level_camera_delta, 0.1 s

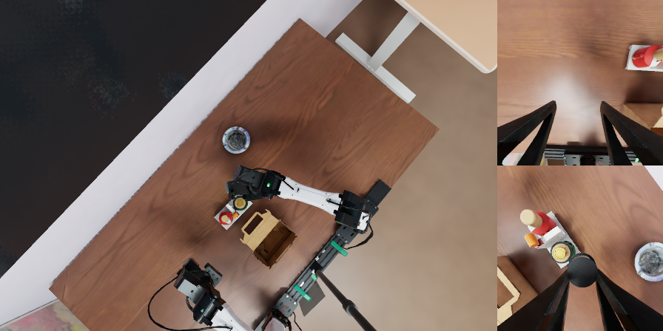R -30 1204 73, -41 91 -7, -19 -1 98, 36. L -169 1163 -235, -18 97 16, 67 1 74, 60. Camera 1345, -1 99 13, 100 1 0

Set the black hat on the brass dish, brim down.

R490503470499471501489 L500500500500500500499
